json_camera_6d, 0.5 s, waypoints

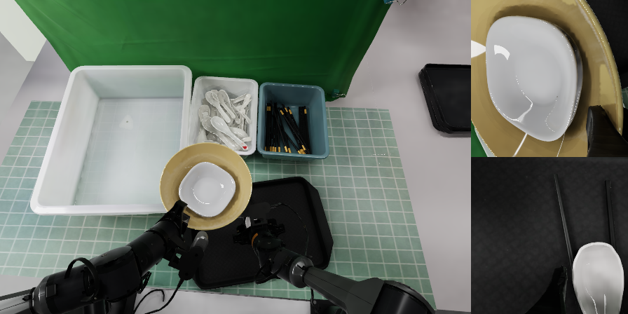R 56 205 804, -9 -5 99, 98 -19 8, 62. L -119 146 615, 24 -13 96, -43 87 22, 5. Camera 845, 2 -44 -90
{"right": {"position": [0.056, 0.205, 0.804], "rotation": [-0.180, -0.982, -0.064, 0.979, -0.185, 0.084], "gripper": 0.062}, "left": {"position": [-0.119, 0.146, 0.615], "rotation": [0.868, 0.472, -0.157, -0.434, 0.873, 0.225], "gripper": 0.005}}

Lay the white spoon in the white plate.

{"right": {"position": [0.054, 0.207, 0.812], "rotation": [-0.173, -0.982, -0.078, 0.980, -0.179, 0.086], "gripper": 0.062}, "left": {"position": [-0.114, 0.137, 0.608], "rotation": [0.874, 0.451, -0.180, -0.402, 0.880, 0.252], "gripper": 0.000}}
